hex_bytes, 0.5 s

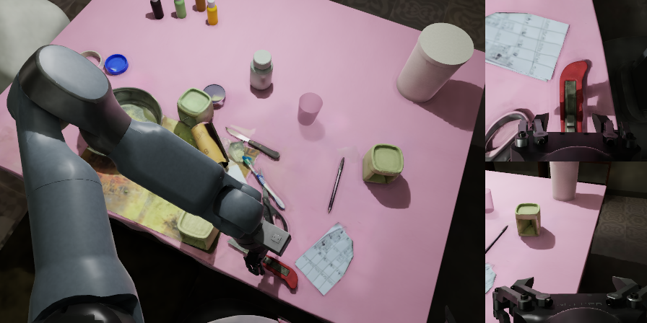R 451 794 30, 12 58 81, 99 -2 -14, 103. L 67 951 147, 26 95 -17, -54 0 -84, 61. Camera 971, 0 92 40, 100 0 0

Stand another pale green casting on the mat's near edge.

8008008008008008000009145725FC84B89572E057
